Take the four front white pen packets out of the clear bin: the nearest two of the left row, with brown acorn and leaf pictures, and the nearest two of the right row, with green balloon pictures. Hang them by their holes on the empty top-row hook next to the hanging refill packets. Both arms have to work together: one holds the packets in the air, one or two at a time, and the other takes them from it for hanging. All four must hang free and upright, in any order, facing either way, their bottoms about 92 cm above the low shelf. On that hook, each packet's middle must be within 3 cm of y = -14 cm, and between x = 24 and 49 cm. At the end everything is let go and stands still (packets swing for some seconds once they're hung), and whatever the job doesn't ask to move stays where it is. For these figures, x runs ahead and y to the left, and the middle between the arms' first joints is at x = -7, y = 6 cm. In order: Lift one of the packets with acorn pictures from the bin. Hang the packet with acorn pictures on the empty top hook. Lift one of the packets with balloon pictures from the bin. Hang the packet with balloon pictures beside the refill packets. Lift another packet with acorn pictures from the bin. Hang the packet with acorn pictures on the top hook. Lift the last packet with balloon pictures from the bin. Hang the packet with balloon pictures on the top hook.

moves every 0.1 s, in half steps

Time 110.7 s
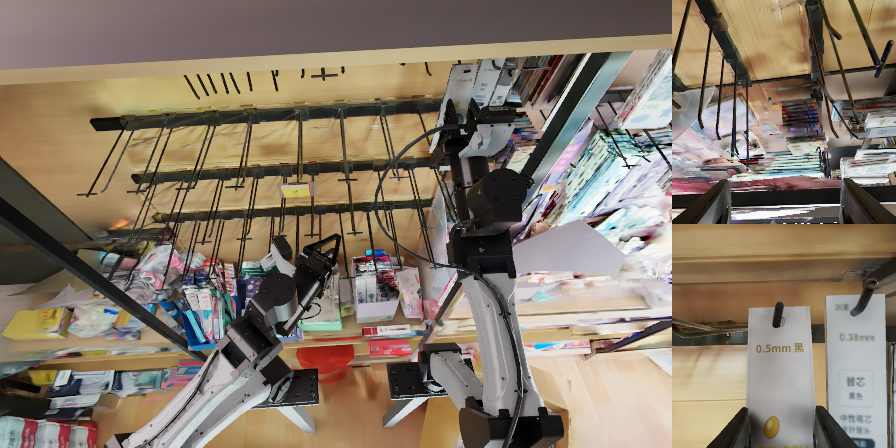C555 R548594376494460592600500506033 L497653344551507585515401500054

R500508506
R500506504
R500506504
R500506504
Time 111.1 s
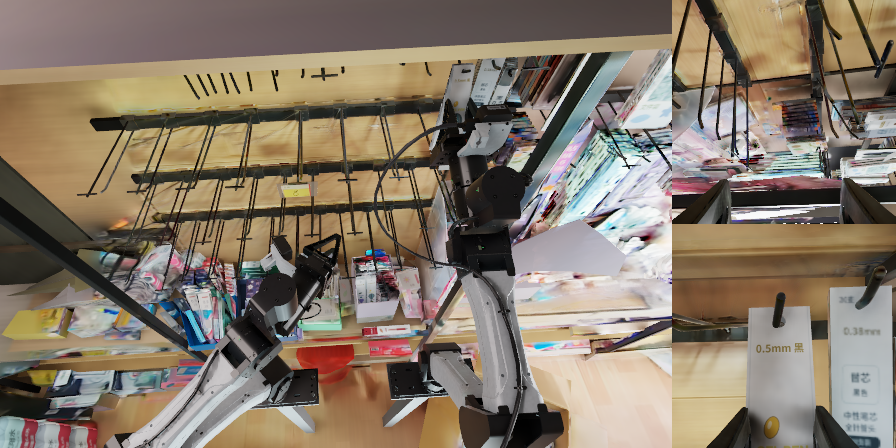C555 R548594377494461592600499506033 L497653344551507585515401500054

R500506504
R500506504
R500506504
R502506504
R502506502
R502504502
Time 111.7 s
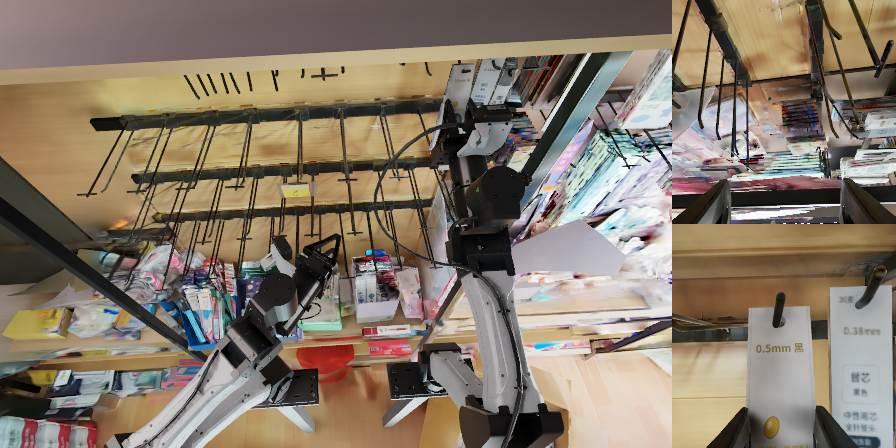C555 R548594377494461592600500506033 L497653344551507585515401500054

R502504502
R502504502
R500504502
R502504502
R500504502
R500504502
R500504502
R500504502
R500504502
hold
R500504502
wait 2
R500502502498500500514
R500504502498500500512
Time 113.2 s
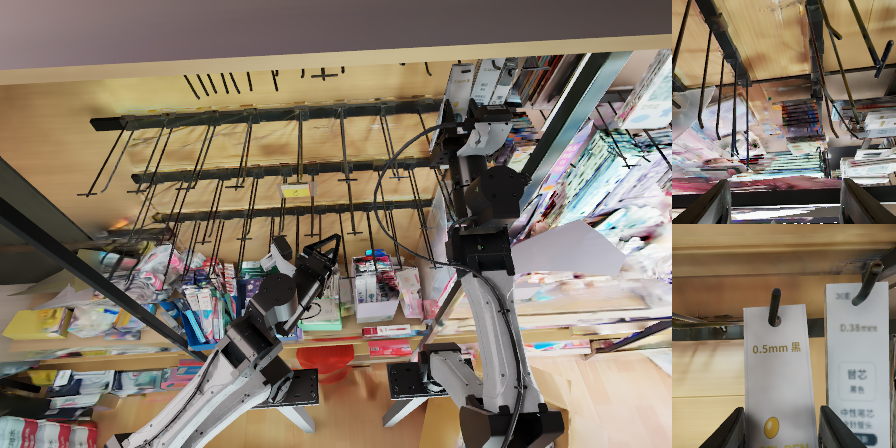C555 R549595377496462592600500505038 L497653344551507585515401500054

R498500500500498498507
R494494494
R492494493
R492494493
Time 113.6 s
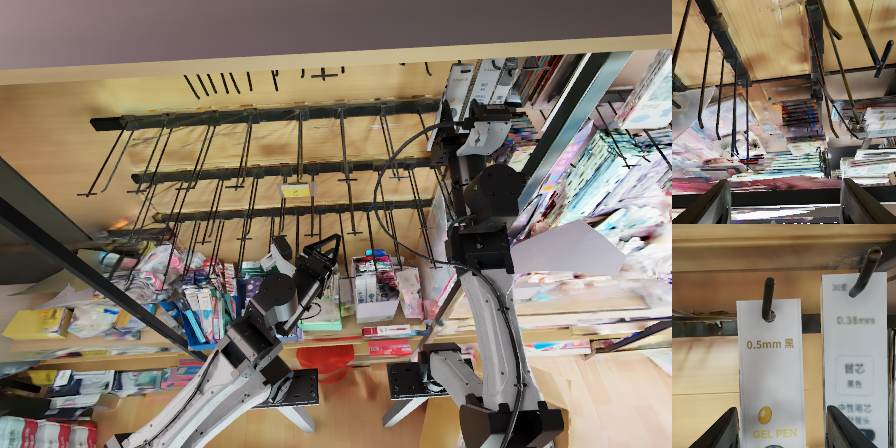C555 R549596378497463593600500503045 L497653344551507585515401500054

R496506466
R498518440
R502520422
R503510436
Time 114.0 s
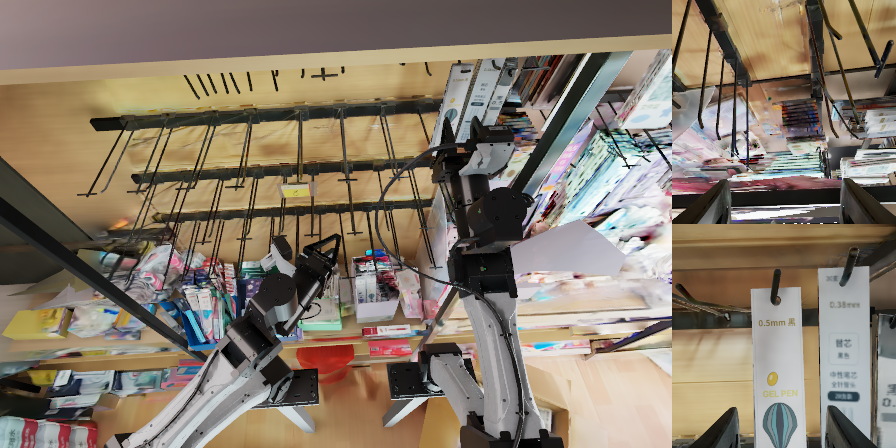C555 R549598368495462592600500505045 L497653344551507585515401500054

R501512452
R501518462
R502524470
R502514470
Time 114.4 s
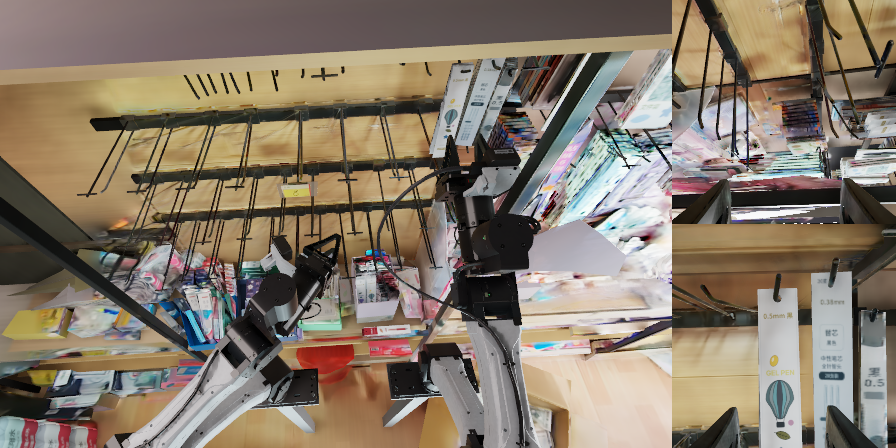C555 R549601361495461592600500505045 L497653344551507585515401500054

R502508472
R500510478
R499510482
R499510484
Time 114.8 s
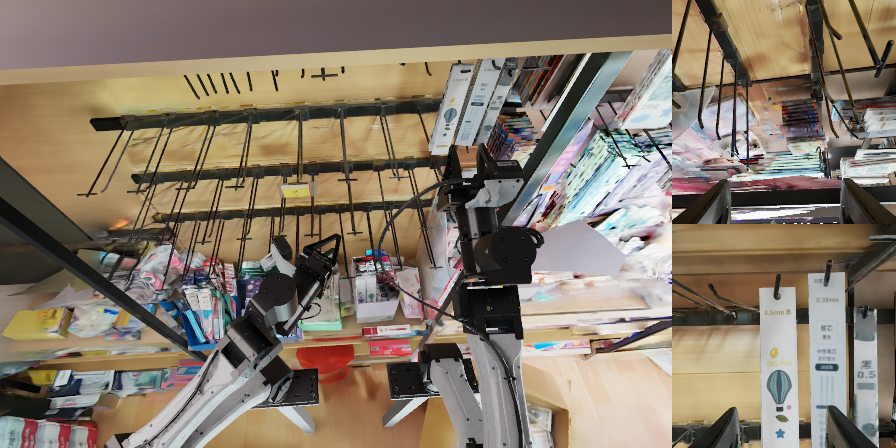C555 R550602357495461592600499505045 L497653344551507585515401500054

R499508484
R499508484
R501504488
R500504494
